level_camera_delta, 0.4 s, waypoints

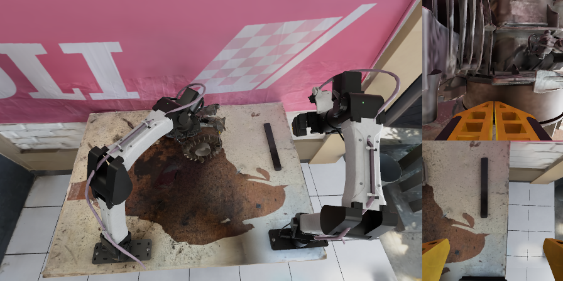R 315 597 453, -3 89 46, 100 -1 8, 94. L -96 726 537, 6 91 41, 98 -14 17, 0. Camera 917, -2 83 56, 100 2 0

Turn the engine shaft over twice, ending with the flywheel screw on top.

R500500500500500500500 L520522488502501501500
